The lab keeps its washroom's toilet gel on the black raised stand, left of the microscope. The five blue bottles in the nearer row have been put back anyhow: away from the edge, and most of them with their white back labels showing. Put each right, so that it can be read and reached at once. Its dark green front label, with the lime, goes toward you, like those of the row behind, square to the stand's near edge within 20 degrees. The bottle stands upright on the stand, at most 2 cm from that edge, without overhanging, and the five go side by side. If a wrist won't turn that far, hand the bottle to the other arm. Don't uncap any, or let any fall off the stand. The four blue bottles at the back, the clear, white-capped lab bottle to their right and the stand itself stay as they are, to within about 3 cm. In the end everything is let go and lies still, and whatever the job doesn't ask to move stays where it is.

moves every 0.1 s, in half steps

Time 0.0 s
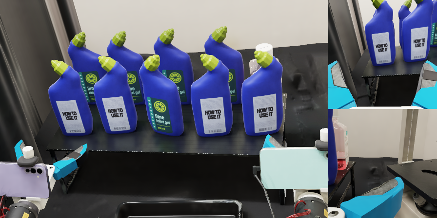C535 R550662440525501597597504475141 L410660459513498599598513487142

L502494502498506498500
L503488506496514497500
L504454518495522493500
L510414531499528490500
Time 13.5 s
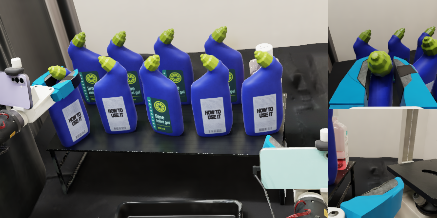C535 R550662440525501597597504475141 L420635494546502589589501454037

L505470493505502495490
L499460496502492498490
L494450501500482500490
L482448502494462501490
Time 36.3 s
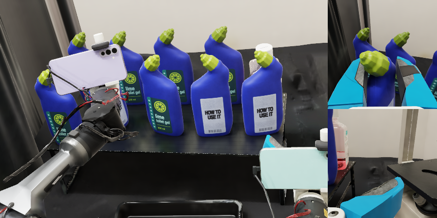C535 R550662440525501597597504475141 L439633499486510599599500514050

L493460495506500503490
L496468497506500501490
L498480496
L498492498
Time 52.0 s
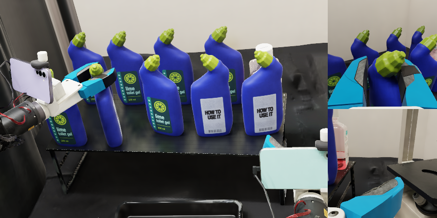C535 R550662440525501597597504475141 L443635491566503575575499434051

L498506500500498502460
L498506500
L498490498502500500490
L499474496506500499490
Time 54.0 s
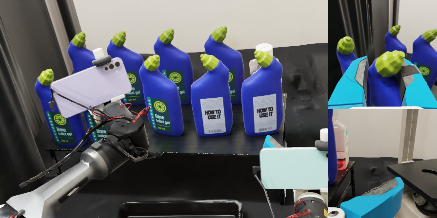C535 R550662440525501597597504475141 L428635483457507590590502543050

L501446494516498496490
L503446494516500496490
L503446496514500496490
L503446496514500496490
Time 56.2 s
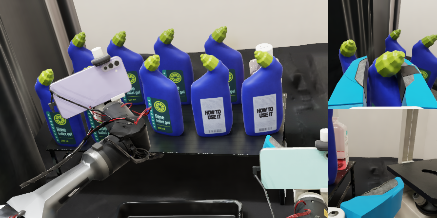C535 R550662440525501597597504475141 L429633482457505590590499543050

L507532505
L507526505
L504522503
L504520503
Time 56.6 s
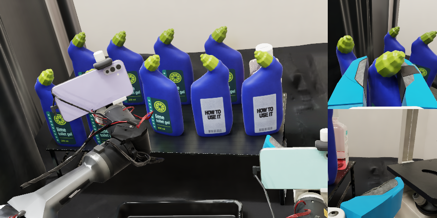C535 R550662440525501597597504475141 L429635482458504590591499542050

L504520503496500501540
L502520504494500501540
L502520504494500501540
L503542506490500501540
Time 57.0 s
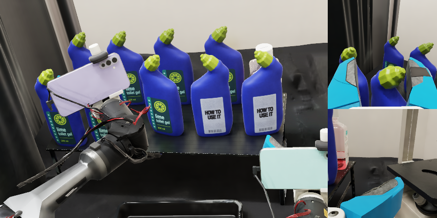C535 R550662440525501597597504475141 L429628482458500591591496542100

L507562509486500502529
L507562509486500502514
L505554507488500504500
L502536504492500503500
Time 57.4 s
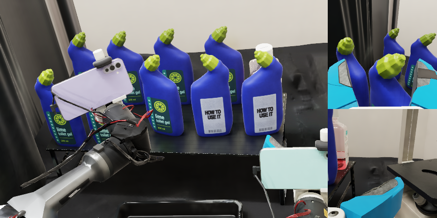C535 R550662440525501597597504475141 L430635482458505591591499542121

L500516502
hold
L513494488500510498500
L527492474500518498500
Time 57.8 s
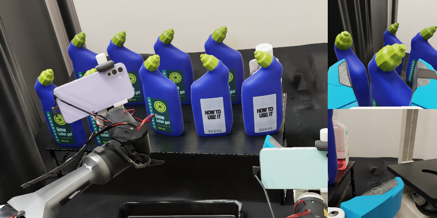C535 R550662440525501597597504475141 L430638482460507591591501540121

L553486457500530498500
L577476442501540496500
L605474436501552496500
L623476436499558496500
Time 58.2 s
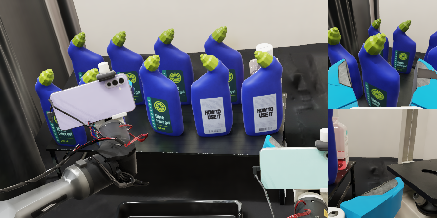C535 R550662440525501597597504475141 L442638473481510598598501519121

L635482450499560496500
L641486464500562498500
L616488495500552498500
L591488521502544498500
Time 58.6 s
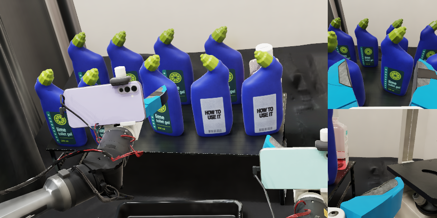C535 R550662440525501597597504475141 L463638469514512598599500486121

L545486522502524498500
L512482519504510498500
L499480508
L499480504
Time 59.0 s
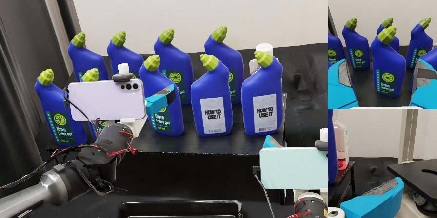C535 R550662440525501597597504475141 L467638471521513597598501479121

L501482504
L501482504
L500484502
L500490502
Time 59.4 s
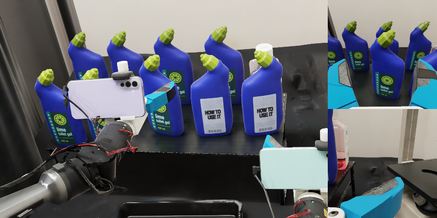C535 R550662440525501597597504475141 L467636471521511597598500479121

hold
hold
hold
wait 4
L500498518
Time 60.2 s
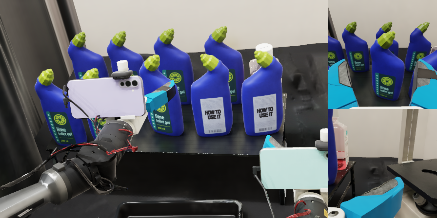C535 R550662440525501597597504475141 L467636472521511597598500479121

L503498536502500500500
L506498562504498499500
L510498579506500499500
L512498575
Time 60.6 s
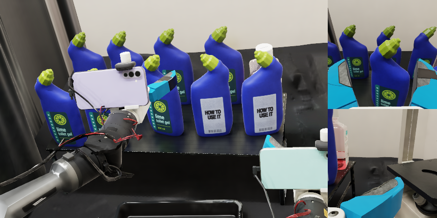C535 R550662440525501597597504475141 L468635482520508598598498480121

L510498565506502501500
L510496545
L508496531
L506496517
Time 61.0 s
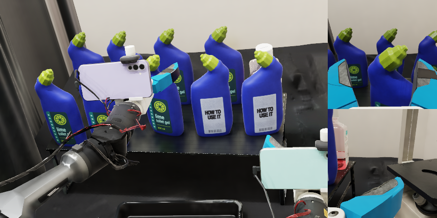C535 R550662440525501597597504475141 L469635490521506598598499479121

L503496510
L501498506
hold
L500502500500500500460
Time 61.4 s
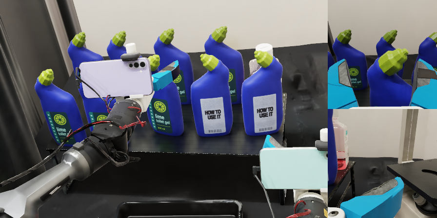C535 R550662440525501597597504475141 L470635491521506598598500479114

L500502498500500500460
L500502498500500500460
L500504498500500500460
L500504498500500500460
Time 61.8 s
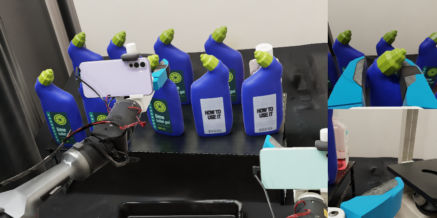C535 R550662440525501597597504475141 L470635491521505598598500479058

L500504498500500500460
L498504500500500500460
L498504500500500500460
L498504498500500500460
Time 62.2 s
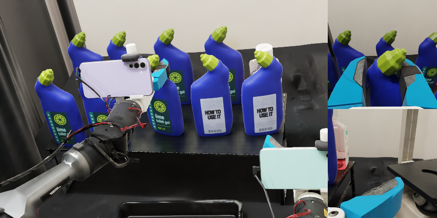C535 R550662440525501597597504475141 L470635491521505598598500479056

L496486497502498500490
L494470497504498498490
L484454488505492495490
L475436481509486491490
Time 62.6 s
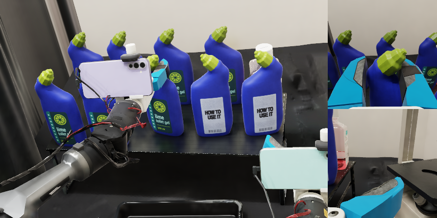C535 R550662440525501597597504475141 L469635491520505598598500480056

L454440454507468489490
L434444426505452489490
L443450417503454492490
L458452421501464492490
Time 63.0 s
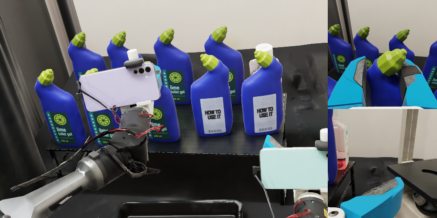C535 R550662440525501597597504475141 L463635482499507600600498501056

L471450449503478494490
L480448472505488493490
L486446488507494493490
L489446491509498495490
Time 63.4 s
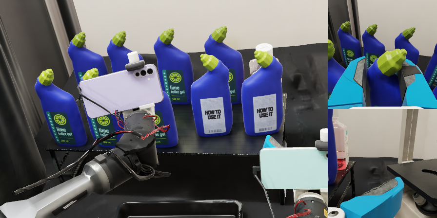C535 R550662440525501597597504475141 L461635478493509599600497508056

L491446493510498497490
L493446493510498497490
L493448493510498497490
L495450495510500497490
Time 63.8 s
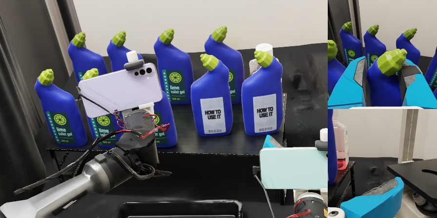C535 R550662440525501597597504475141 L461634478491509599600496509056

L499456496510502497490
L501462496508502499490
L501470496506502499490
L502478498
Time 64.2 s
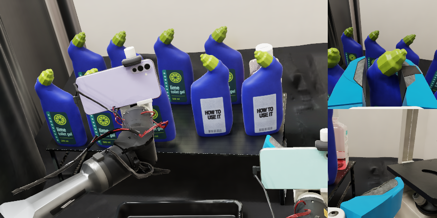C535 R550662440525501597597504475141 L460630477492506599600496509056

L502488498
hold
L504504501
L504506501
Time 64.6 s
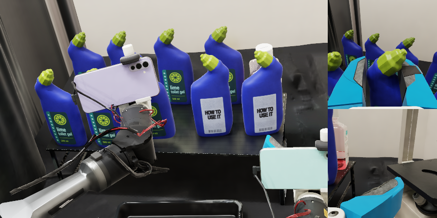C535 R550662440525501597597504475141 L460628477492505600600495508056

L504506501
L502506502
L500504502
L500504500
L498504500
L500510502497500504490
L500516502495500507490
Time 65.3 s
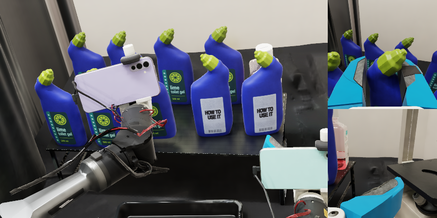C535 R550662440525501597597504475141 L461629477493505600600496508056

L502520502493500509490
L502522502493500507490
L502524502495500505490
L502526502
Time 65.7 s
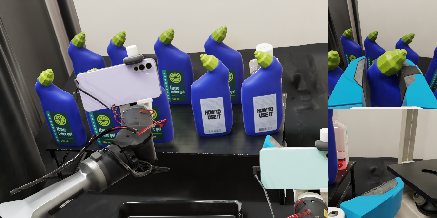C535 R550662440525501597597504475141 L461630477493507599600500507056

L502528502
L502532502
L502536504
L504538503
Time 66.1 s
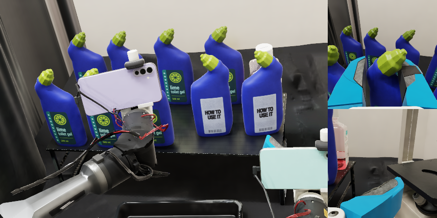C535 R550662440525501597597504475141 L461633477493507599600500508056

L504536503496500502490
L502534504
L502528504
L500524502
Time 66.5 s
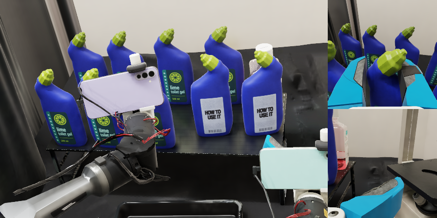C535 R550662440525501597597504475141 L461635477493508599600500507056

L500524502496498501540
L498524502496498501540
L498524502496498501540
L499544504492498501540
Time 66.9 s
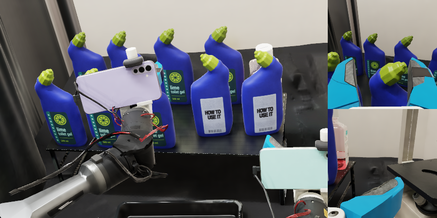C535 R550662440525501597597504475141 L461629477493503600600499507105

L501562506488498504526
L501562506488498504512
L501554504488498504500
L501540504492498503500
